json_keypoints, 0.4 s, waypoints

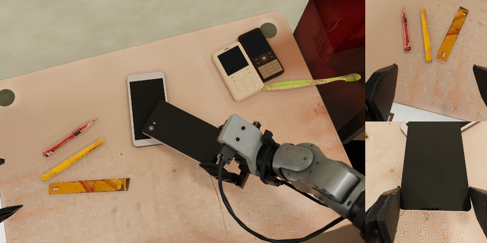R 276 -107 40, 49 61 -62, 77 -64 -2, 71. L 280 240 71, 22 -78 -59, -96 -28 2, 79. Camera 98 -10 735, 32 -7 -94, -22 -98 0
{"right": {"points": [217.1, -180.2, 114.6, 240.8, -78.0, 40.8, 310.5, -135.8, 38.7]}, "left": {"points": [254.2, 333.7, 142.0, 232.8, 226.4, 72.2, 327.5, 253.9, 70.6]}}

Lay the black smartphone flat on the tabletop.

{"right": {"points": [224.5, -195.6, 113.8, 238.0, -97.5, 41.6, 284.2, -116.4, 41.9]}, "left": {"points": [251.3, 307.2, 142.5, 225.1, 201.0, 72.5, 322.0, 224.8, 71.1]}}
